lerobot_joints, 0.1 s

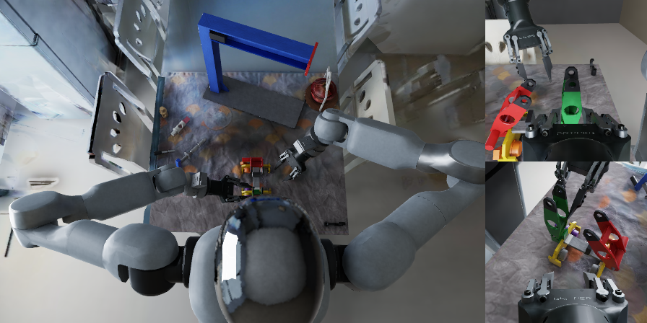R joints 18 39 -81 108 27 -11 -56, 309 -90 103, -25 44 -86, 87 50 0, 49. L joints 28 -18 55 -122 -37 2 25, 238 9 117, 1 -86 -51, -100 0 -1, 34. Camera -8 28 1217, 31 1 -95, 2 -100 -1
{"right_j1.pos": 18.3, "right_j2.pos": 38.8, "right_j3.pos": -81.0, "right_j4.pos": 108.0, "right_j5.pos": 26.8, "right_j6.pos": -10.6, "right_j7.pos": -56.2, "right_grip.pos": 48, "left_j1.pos": 28.4, "left_j2.pos": -18.1, "left_j3.pos": 55.1, "left_j4.pos": -122.0, "left_j5.pos": -36.6, "left_j6.pos": 1.7, "left_j7.pos": 25.3, "left_grip.pos": 33}

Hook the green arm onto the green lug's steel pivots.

{"right_j1.pos": 18.3, "right_j2.pos": 38.8, "right_j3.pos": -81.0, "right_j4.pos": 108.0, "right_j5.pos": 26.8, "right_j6.pos": -10.6, "right_j7.pos": -56.2, "right_grip.pos": 49, "left_j1.pos": 29.6, "left_j2.pos": -19.8, "left_j3.pos": 51.1, "left_j4.pos": -119.3, "left_j5.pos": -40.8, "left_j6.pos": 4.5, "left_j7.pos": 30.2, "left_grip.pos": 0}
